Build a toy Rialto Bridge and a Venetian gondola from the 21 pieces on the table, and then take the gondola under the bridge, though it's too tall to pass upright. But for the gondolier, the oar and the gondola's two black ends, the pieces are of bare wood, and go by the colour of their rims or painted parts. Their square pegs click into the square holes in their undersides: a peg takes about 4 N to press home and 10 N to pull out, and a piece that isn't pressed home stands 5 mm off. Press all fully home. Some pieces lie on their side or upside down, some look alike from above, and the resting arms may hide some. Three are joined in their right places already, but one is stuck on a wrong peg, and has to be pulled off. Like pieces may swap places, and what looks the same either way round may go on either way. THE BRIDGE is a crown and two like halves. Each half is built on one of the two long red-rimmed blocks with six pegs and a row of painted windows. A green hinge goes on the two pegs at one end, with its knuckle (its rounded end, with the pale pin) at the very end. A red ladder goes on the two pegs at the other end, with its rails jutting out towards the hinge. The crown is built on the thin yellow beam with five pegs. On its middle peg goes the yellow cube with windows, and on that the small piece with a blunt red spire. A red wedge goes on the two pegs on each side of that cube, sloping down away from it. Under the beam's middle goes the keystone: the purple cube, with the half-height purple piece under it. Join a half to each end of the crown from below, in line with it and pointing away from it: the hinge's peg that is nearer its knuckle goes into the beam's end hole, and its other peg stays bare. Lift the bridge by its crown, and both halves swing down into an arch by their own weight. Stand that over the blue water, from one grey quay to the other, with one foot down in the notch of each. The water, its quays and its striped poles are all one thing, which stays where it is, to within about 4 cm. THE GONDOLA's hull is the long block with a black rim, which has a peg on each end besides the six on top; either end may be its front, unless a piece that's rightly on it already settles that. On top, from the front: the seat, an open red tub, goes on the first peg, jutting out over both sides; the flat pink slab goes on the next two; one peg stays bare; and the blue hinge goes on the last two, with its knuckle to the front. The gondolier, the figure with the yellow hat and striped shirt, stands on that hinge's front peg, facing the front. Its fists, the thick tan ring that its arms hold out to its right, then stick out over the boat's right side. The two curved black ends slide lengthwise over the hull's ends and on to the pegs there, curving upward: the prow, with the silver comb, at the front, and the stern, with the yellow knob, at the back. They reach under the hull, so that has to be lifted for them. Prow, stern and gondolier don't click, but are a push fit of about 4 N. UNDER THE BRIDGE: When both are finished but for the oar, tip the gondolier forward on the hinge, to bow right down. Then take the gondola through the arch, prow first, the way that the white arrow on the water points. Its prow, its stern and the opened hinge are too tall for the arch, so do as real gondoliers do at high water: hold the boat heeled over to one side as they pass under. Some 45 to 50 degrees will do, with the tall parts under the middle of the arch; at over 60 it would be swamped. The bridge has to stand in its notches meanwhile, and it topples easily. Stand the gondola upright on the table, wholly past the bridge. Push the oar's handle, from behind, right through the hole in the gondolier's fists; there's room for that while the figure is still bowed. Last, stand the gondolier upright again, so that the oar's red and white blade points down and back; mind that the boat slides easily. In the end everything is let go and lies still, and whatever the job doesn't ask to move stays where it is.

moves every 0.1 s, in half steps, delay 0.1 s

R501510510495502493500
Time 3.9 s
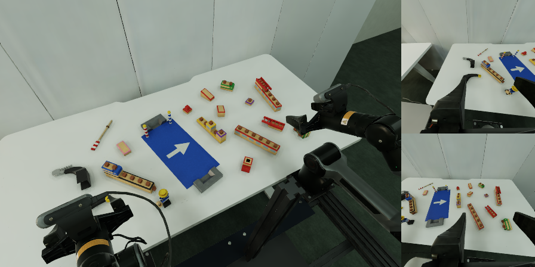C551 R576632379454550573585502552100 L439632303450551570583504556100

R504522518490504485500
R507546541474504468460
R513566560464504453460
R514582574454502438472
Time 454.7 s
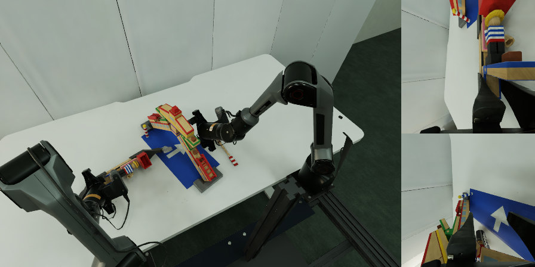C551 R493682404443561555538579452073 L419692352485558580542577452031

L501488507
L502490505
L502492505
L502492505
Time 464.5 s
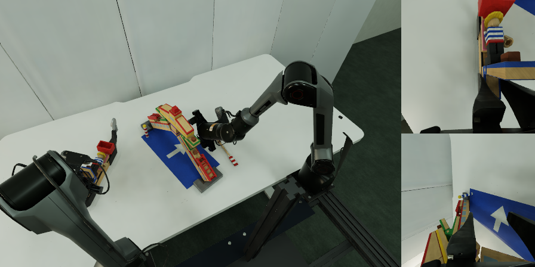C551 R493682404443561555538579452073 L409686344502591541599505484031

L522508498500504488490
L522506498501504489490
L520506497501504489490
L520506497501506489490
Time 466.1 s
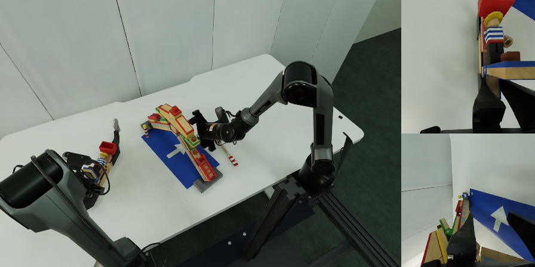C551 R493682404443561555538579452073 L411686344505591541599502483031

L506504497
L506504497
L506504497
L508502498
L508502498
L508504498
L505504498
L505502498
L507508499
L507512499
L505520498500504496490
L505526498
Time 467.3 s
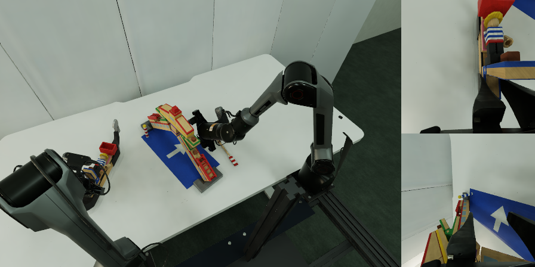C551 R493682404443561555538579452073 L411687344506591541599501483031

L503528499
L501528498
L502522496
L506516494
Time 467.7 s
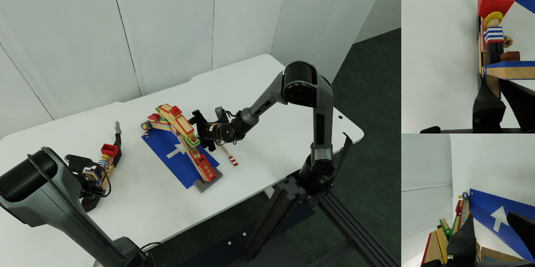C551 R493682404443561555538579452073 L410691345507591541598500482031

L508512493497500496520
L510510494497500496520
L511508492497500496517
L509508491
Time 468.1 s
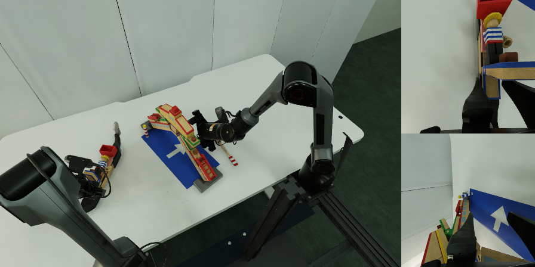C551 R493682404443561555538579452073 L410692345507591542598501483049

L509508491
L511508492
L511508492
L510500490
L509490487
L510466482
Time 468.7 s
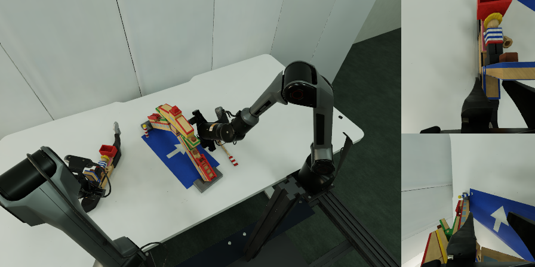C551 R493682404443561555538579452073 L410691345506591542599501483049

L509448475
L509430475496504495500
L511424476494504494500
L515436497489502496523
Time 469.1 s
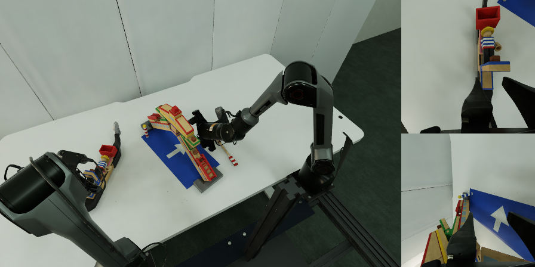C551 R493682404443561555538579452073 L409681343506590542599501483049

L518454517480502498523
L526484557470502500511
L531504585464502503500
L535522608457500504500
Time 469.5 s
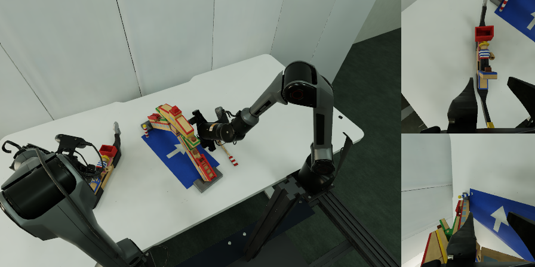C551 R493682404443561555538579452073 L411671353504594533598502483072

L534534617451498505500
L530536608453498506500
L525534591455498507500
L518528560465498506500
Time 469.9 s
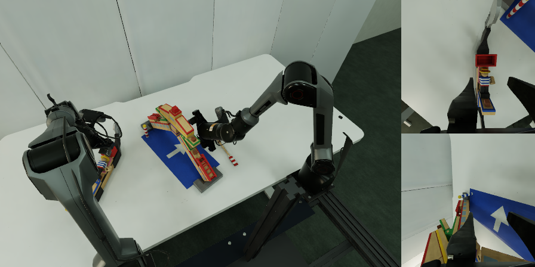C551 R493682404443561555538579452073 L415674372501599514598501483072

L512524536473498503500
L506520510481500501500
L503518495487502500500
L502516488491502500500
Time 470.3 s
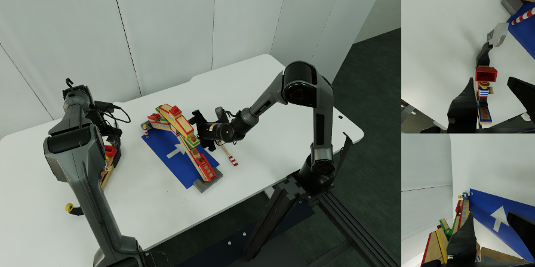C551 R493682404443561555538579452073 L417676381500600503599501484072

L502514488493502501500
L501514489493502501500
L501514489493502501500
L501514489493504501500
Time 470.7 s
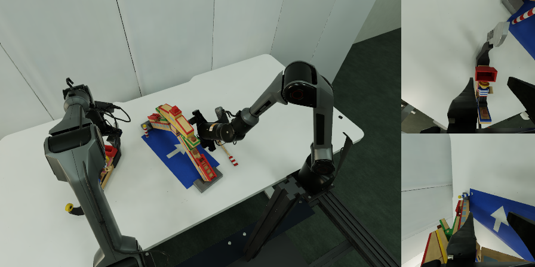C551 R493682404443561555538579452073 L417676381500600502599501485072

L501516489493504501500
L501516489493504501500
L503516490493504501500
L503514490493504501500
L503514490493504501500
L501514489494502499500
L501516489494502499500
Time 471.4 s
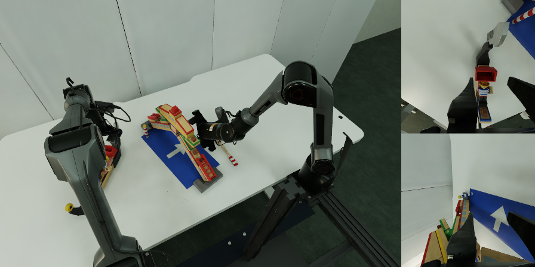C551 R493682404443561555538579452073 L417676381500600502599501484072

L501516489495502502500
L501516489495504502500
L501516489493504501500
L502516488493504501500
L502516488494504499500
L501516489494504499500
L501516489495504502500
L501516489495502502500
L501516489493502501500
L502516488494504499500
L502516488494504499500
L501522489493504501500
L500528487493504501500
L502540488493506501500
L503554486491508500500
L503564486490508501500
L503570486490508501500
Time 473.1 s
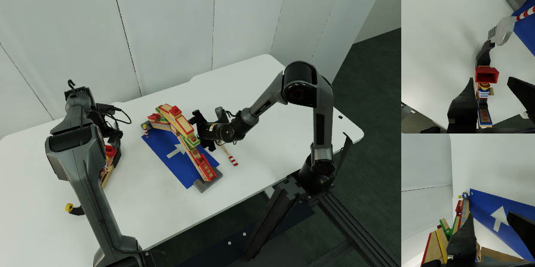C551 R493682404443561555538579452073 L417679380500600500599500484072

L502564488492508502500
L502556488493508501500
L502542488493508501500
L502534488495506502500
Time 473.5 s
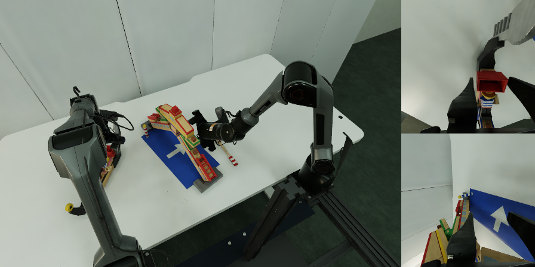C551 R493682404443561555538579452073 L417686380500600499599500483072

L502526488495506502460
L502524488495506502460
L504520489494506499460
L504520489494506499460
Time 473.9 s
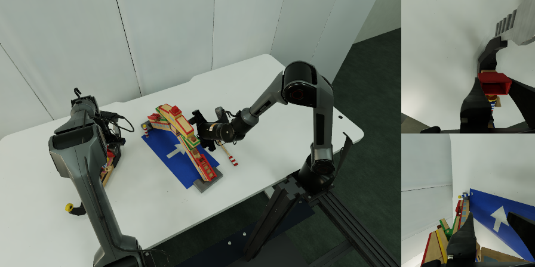C551 R493682404443561555538579452073 L417687380499600499599501483051

L504520489494506499460
L502520488493506501460
L502520488493506501490
L502520488493506501490
L504520489494504499490
L504520489494504499490
L504520489496504500490
L504520489496504500490
L504520489494504499490
L504520489494504499490
L504518489494504499490
L504518489494504499490
L504520489494504499490
L504518489496504500490
L504518489496504500490
L504520489494504499490
L504520489494504499490
L504518489494504499490
L504518489494504499490
L504520489494504499490
L504520489496504500490
L504518489496504500490
L504518489494504499490
L504520489494504499490
L504518489494504499490
L504518489494504499490
L504518489494504499490
L503526486494504499490
L505534482491504500490
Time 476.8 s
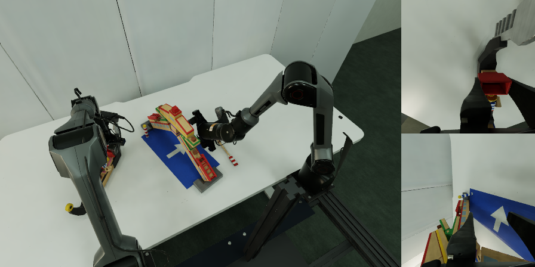C551 R493682404443561555538579452073 L417687380499600499598501482051

L507546474488502498490
L511556467484502496490
L513566459481502494490
L516578450477502492490
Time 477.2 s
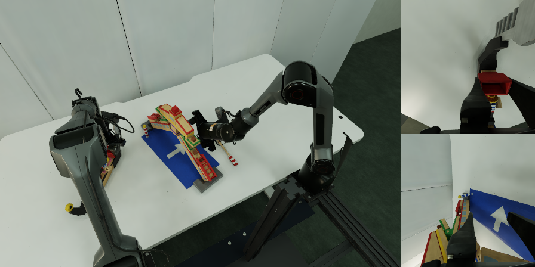C551 R493682404443561555538579452073 L417688380499600498598501481051

L518578446475502491490
L519580444475502491490
L518580446475502491490
L518580446475502491490
L517570452477502492490
L513560459481502494490
L509542471487502495490
L502526483492502498490
L503518486494502499490
L500510491496502500490
L500512491
L501514489
L500514491
L500514491
L500514491
L500514491
L501514489
L500514491
L500514491
L501514489
L501514489
L501514489
L501514489
L501514489
L501514489
L501514489
L501514489
L501514489
L501514489
L501512489
L501512489
L500512491
L500512491
L500512491
L500512491
L502510492
L501508494496504500490
L501508494496504500520
L501508494497502501520
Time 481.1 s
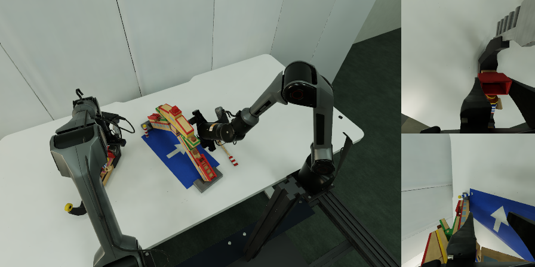C551 R493682404443561555538579452073 L417689380498600498598501481052

L501508494497502501516
hold
L500490504
L501490507
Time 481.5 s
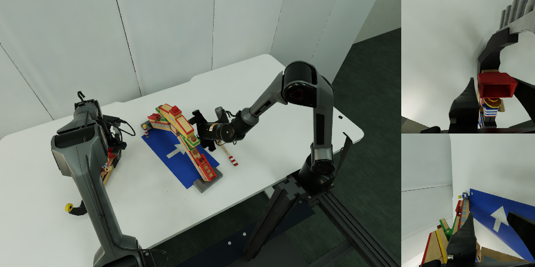C551 R493682404443561555538579452073 L417691378499600495598500480070

L500490504
L500482504
L500472504
L498456499
L497440494506500501500
L492432468514500499488
L485434444521500495488
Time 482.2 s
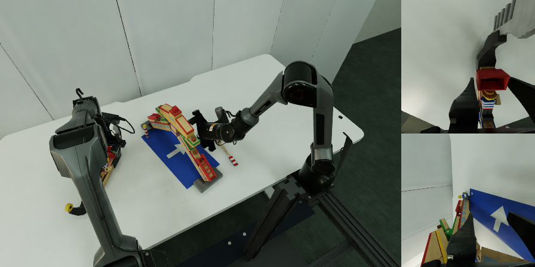C551 R493682404443561555538579452073 L417686377498600496598501479067

L475450411531498494494
L472462393539496492500
L470470383546496491500
L468472384548496492500
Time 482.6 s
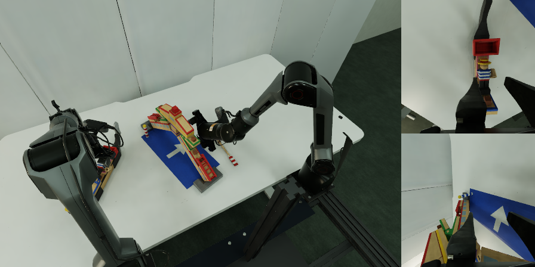C551 R493682404443561555538579452073 L415679360503599510598499479058

L470476401545498493500
L473482417541498495500
L480490446530498498500
L484498466525498500500
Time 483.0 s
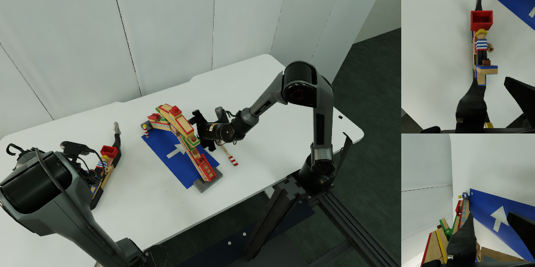C551 R493682404443561555538579452073 L411677342509595531598497480058

L489502487515498501500
L493502501510498503500
L493498505505496503500
L494498506
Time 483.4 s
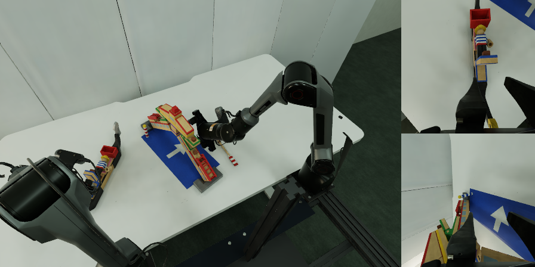C551 R493682404443561555538579452073 L410678339509592538598499479058

L495496504
L498496504
L498496504
L498496504
L498496504
L498496504
L499496502
L499496502
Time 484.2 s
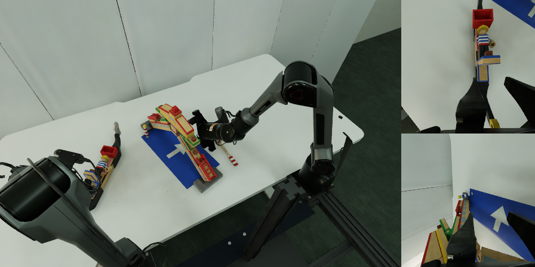C551 R493682404443561555538579452073 L410678340508592539598500480058

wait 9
L499502502
L498506504
L498514508503500499500
L498524512
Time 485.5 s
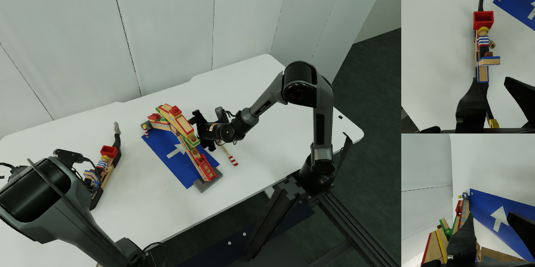C551 R493682404443561555538579452073 L409678340507591540598500481058

L502540517
L504550518
L506552519
L507552520
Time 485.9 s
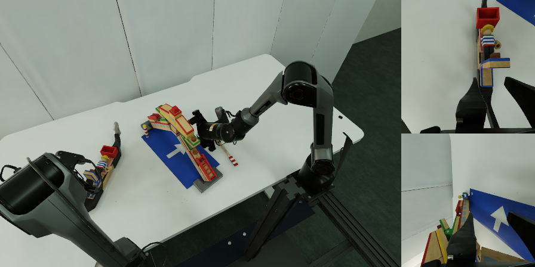C551 R493682404443561555538579452073 L408683342507591541598501482058

L509546516
L510540515
L508528511
L507520508
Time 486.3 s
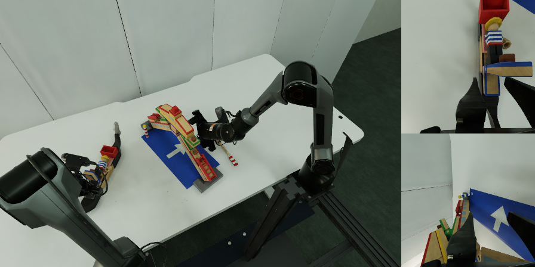C551 R493682404443561555538579452073 L409689345506591541598501483058

L507514504498500499460
L507510504498500499460
L508508502498502499460
L505506503498502499470
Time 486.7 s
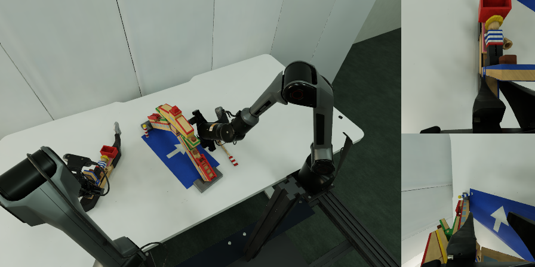C551 R493682404443561555538579452073 L409691345506591541599501483031

L505506503498502499470
L505506503498502499470
L505498503
L505490503
L505472503500506509490
L505454503499510518490
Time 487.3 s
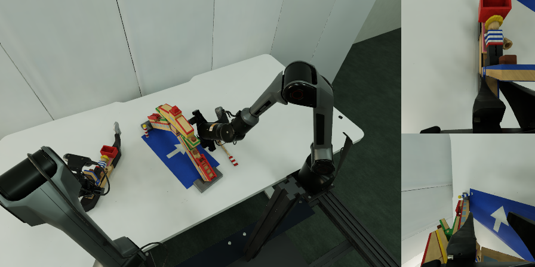C551 R493682404443561555538579452073 L409690345506591540599501483031

L504438505501518532490
L501432507501522544490
L498436508503528554490
L497440510504530559490
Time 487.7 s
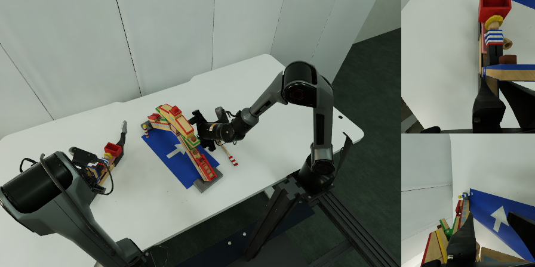C551 R493682404443561555538579452073 L411683345495592539594517471031

L491446509507530563490
L486450508507530566490
L488452514513532564490
L493452521518536562490
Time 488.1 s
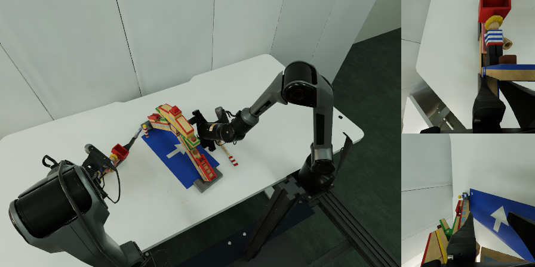C551 R493682404443561555538579452073 L412678344474587542577545454031

L496458528526540557490
L499464531529542555490
L505482537536546542490
L509496537541546529490
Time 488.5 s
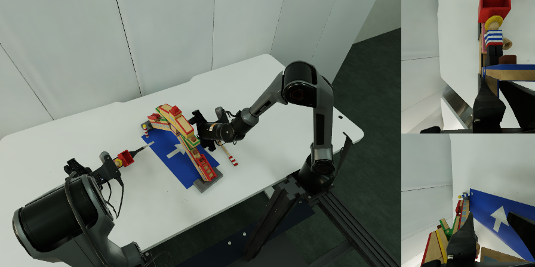C551 R493682404443561555538579453073 L413676344462575555548566443031

L511520538543538505490
L516536538543534487490
L520540538538524475490
L524538536533518473490
